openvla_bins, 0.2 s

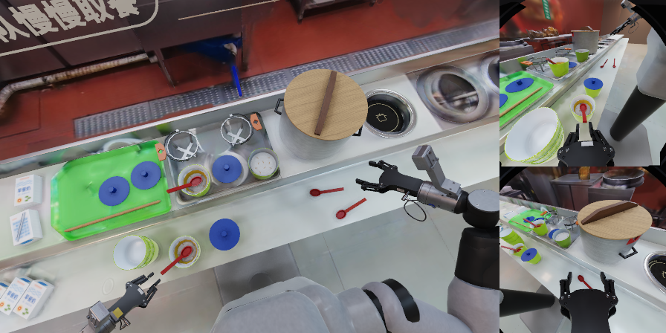R 350 19 702, -65 -28 71, 67 -66 35, 70. L -306 358 746, 57 -44 69, 75 63 -22, 24. Camera 845, 0 -34 -94

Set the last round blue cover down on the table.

103 138 153 121 115 116 255 128 128 128 128 128 128 86
